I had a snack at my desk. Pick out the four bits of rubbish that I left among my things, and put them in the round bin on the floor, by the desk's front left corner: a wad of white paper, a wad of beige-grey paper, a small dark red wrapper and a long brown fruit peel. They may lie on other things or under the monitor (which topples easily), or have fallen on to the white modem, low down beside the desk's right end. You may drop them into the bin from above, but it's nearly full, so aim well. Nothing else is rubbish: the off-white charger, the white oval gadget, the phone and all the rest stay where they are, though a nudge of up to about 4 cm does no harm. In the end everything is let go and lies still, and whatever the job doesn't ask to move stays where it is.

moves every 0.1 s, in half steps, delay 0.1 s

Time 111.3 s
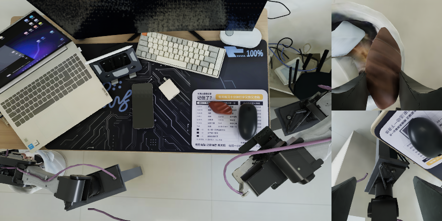C579 R557717254500600503437498578086 L264844245429571497483487598038

L484486490493494506500
L486488491493494506500
L484488490494494504500
L485488488494494504500
L484486490493494506500
L484486490493494506500
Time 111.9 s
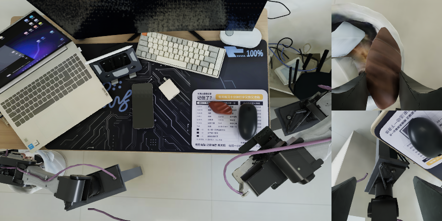C579 R557717254500600503437498578086 L264844245429571497483487598038

L484486490493494506500
L484486490493494506500
L484486490493494506500
L484486490493494506500
L485488488493494506500
L486488491496494505500
L487488495496496505500
L489490496
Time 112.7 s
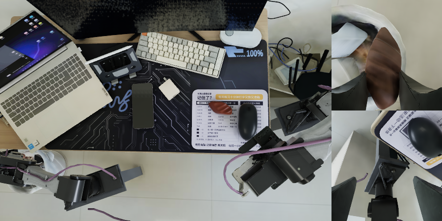C579 R557717254500600503437498578086 L264843244429570495481488598038

L488490498
L488490498
L488490498
L490490498
L490490498
L490492498
L478474496
L463456495
L457448495
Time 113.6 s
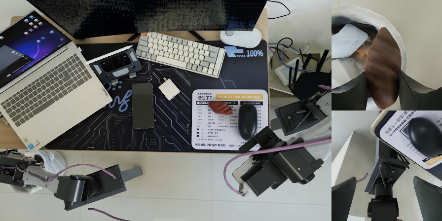C579 R557717254500600503437498578086 L264843244429570494481489598038

L446436497500498506500
L449440498501498509500
L454446498501500509500
L462454499501500509528
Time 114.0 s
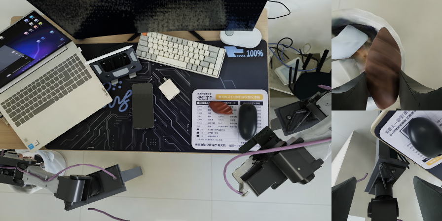C579 R557717254500600503437498578086 L262841244430572494481490598038

L462454499501500509528
L462454499501500509518
L462454499501500509500
L462454499501500509500
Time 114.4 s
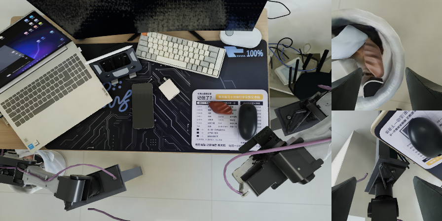C579 R557717254500600503437498578086 L262841244430572494481490598066

L462454499501500509500
L462454499501500509500
L464456500501500509500
L467458498499500508500
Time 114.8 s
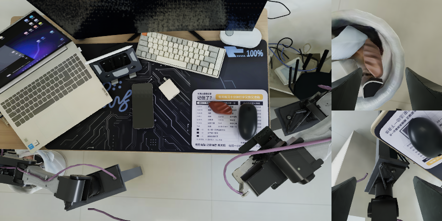C579 R557717254500600503437498578086 L261840244430571494481489598066

L474468497
L482480496
L489488494
L491490495
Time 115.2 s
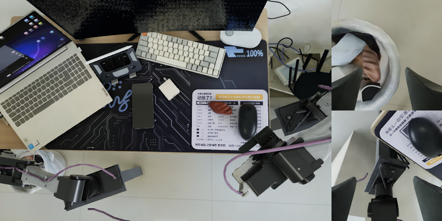C579 R557717254500600503437498578086 L258837245428569494481489598066

L494492493
L494492493
L496494494
L496494494
L496494494
L496494494
L496494494
L496494494
L497494497
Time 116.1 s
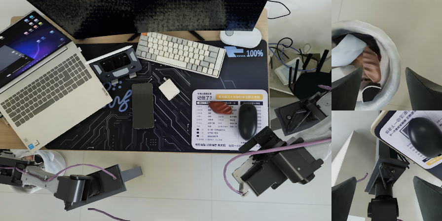C579 R557717254500600503437498578086 L258836244428569494481489598066

L498496499
hold
L504504500
L504506500
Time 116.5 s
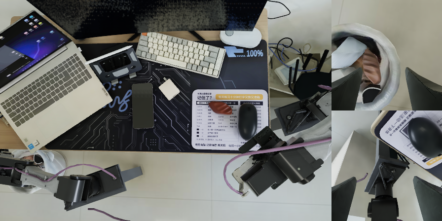C579 R557717254500600503437498578086 L257835244427568494481489598066

L504506500
L504506500
L504504500
L504504500
L504506500
L510496495499506491512
L517486494497512486512
L533464486494524475507
L544444484492536469500
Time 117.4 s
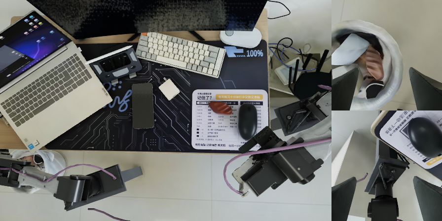C579 R557717254500600503437498578086 L259834243431572494483492598078

L567418480493550466500
L587404477497560463500
L606396477500564466500
L615392483502566471500
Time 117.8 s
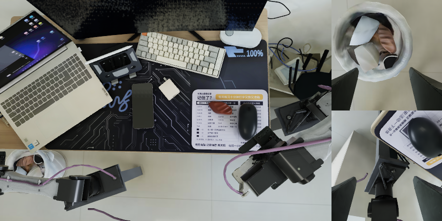C579 R557717254500600503437498578086 L269818236447585503502498600078

L626396489505566474500
L628398494508566477500
L631400497509564482500
L630400499509562486500
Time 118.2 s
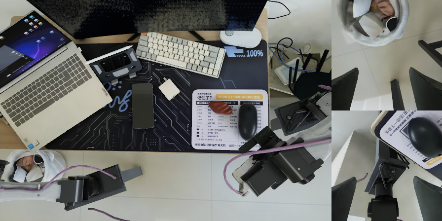C579 R557717254500600503437498578086 L288797231464592516530495595078

L631400503509560488500
L632402506510558489500
L634404511510554491500
L636408514508554490500
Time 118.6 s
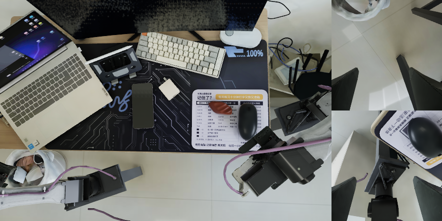C579 R557717254500600503437498578086 L309777229478594526554489583078

L637412521508554490500
L640418526508554490500
L642424537508554490500
L643428546506556489500
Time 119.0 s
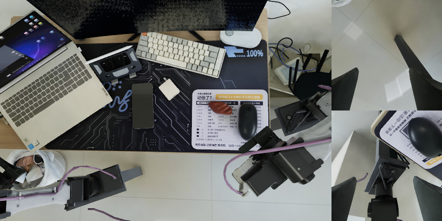C579 R557717254500600503437498578086 L331758230491595531572485568078

L644436559507560488500
L646442566507562486500
L647452575510564484500
L647458582510566484500
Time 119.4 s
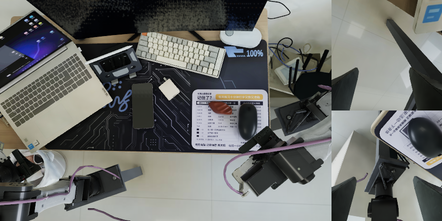C579 R557717254500600503437498578086 L355743237507595531588480542078

L649464587511568481500
L651468587510568478500
L654472584509568476500
L656474581506566472500
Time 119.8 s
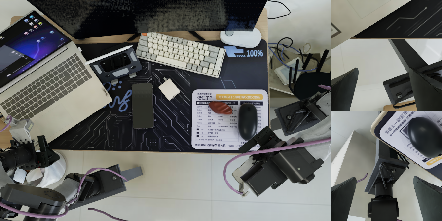C579 R557717254500600503437498578086 L377734251523594527597476502078

L659476571503560469500
L657474564500556470500
L658468562500554470500
L663464562500554470500
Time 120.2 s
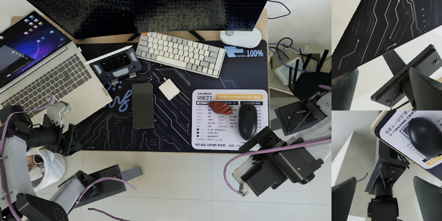C579 R557717254500600503437498578086 L401730262540591514586468461078

L669468556498552470500
L673474551494550470500
L676480548493548472500
L678484544495546473500
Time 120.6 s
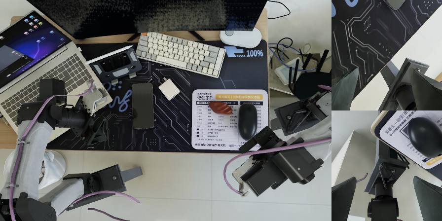C579 R557717254500600503437498578086 L427724272551586501563463431078

L679492536494544475500
L678496531496542475500
L680502526498540478500
L680504521499540478500
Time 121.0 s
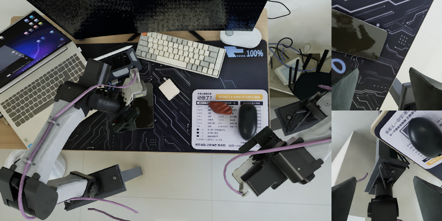C579 R557717254500600503437498578086 L455721281558581490536464414078

L677510516503540480500
L675514515508540479500
L675518511511538481500
L674522508514538480500
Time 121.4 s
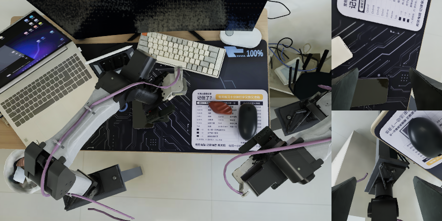C579 R557717254500600503437498578086 L484720287563576485511472405078

L661528502515534482500
L649536499515534482500
L629544496514530486500
L616552498515526488500
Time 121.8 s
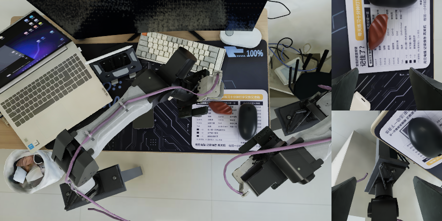C579 R557717254500600503437498578086 L510720290569571484490487401078

L583568494509520493500
L558582492505514498500
L529588490499508502500
L512588485493506506500
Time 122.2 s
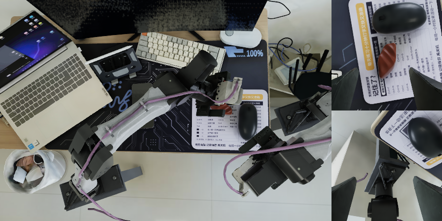C579 R557717254500600503437498578086 L523724291573567484481498402078

L501582479490504509500
L500576477488504510500
L500568477488504510500
L500564477488504509500
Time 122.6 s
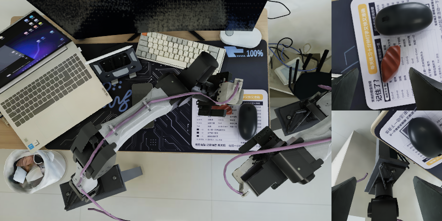C579 R557717254500600503437498578086 L524726292574566485481500402078

L500564477488504509500
L500564477488504510500
L500562477488504510500
L500562477488504509500
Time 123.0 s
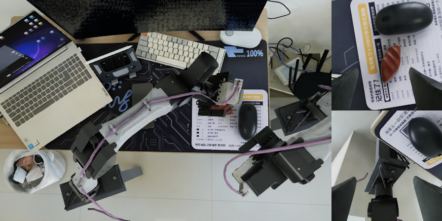C579 R557717254500600503437498578086 L524727292574566485481500402078

L500560477488504509500
L500562477488504510500
L500560477488504509500
L500560477488504509500
L500560477488504509500
L500560477488504509500
L500560477488504509500
L500560477488504509500
L500560477488504509500
L499552478490504509500
L499532485492504505500
L501510492
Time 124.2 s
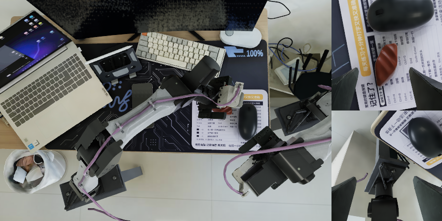C579 R557717254500600503437498578086 L524734290571569482480496402078

L501500496
L501500496
L501500496
L501498496
L501500496
L501498496
L501498496
L501498496
L501508496498508499495
L502518494498516499495
L504528495498522499493
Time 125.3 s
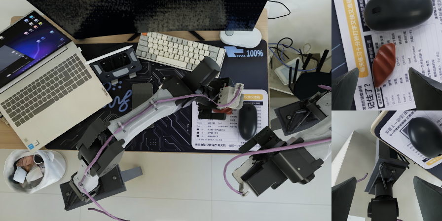C579 R557717254500600503437498578086 L523736289569569480478494403075

L510524502501526496495
L513514505503526491500
L515508506504526489500
L512504507503524491500
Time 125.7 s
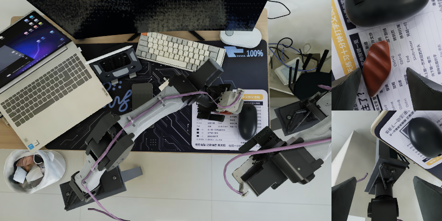C579 R557717254500600503437498578086 L523743287565570470467491406069

L510508508503520492500
L507512509503516492500
L504514508500514496500
L500514506499508497500
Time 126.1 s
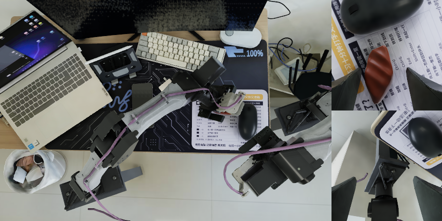C579 R557717254500600503437498578086 L525743286564569465457493410069

L498514506
L496514505
L496514505
L496514505
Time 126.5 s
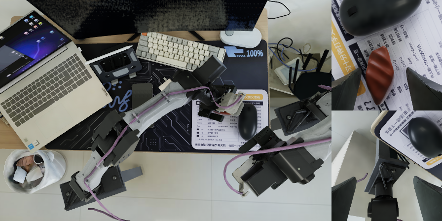C579 R557717254500600503437498578086 L525743287563568463455494411069

L496514505
L496514505
L496514505
L496514505
L496514505
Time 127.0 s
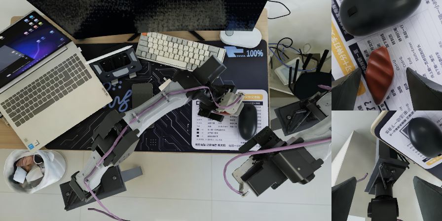C579 R557717254500600503437498578086 L525743287564568463454494411069

L496514505
L496514505
L496514505
L496514505
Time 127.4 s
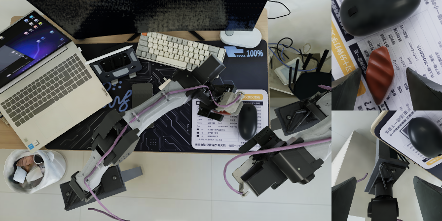C579 R557717254500600503437498578086 L525743287564566462454493411068

L496512505
L496514505
L496512505502500505495
L496514505502500505495
L497512503502498505492
